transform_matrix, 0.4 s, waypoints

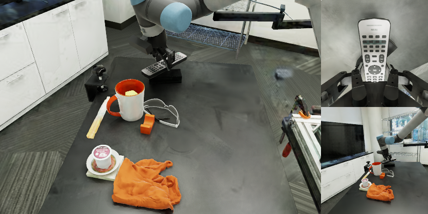R 518 -433 78, -23 -25 -94, 73 -68 0, 46. Camera 487 404 577, 4 -76 -65, -100 -6 1
matrix: 0.641 0.733 -0.229 0.518 0.688 -0.680 -0.251 -0.433 -0.340 0.004 -0.941 0.078; gripper: 0.046

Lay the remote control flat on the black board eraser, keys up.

matrix: 0.641 0.732 -0.229 0.518 0.688 -0.681 -0.250 -0.431 -0.339 0.003 -0.941 0.059; gripper: 0.036
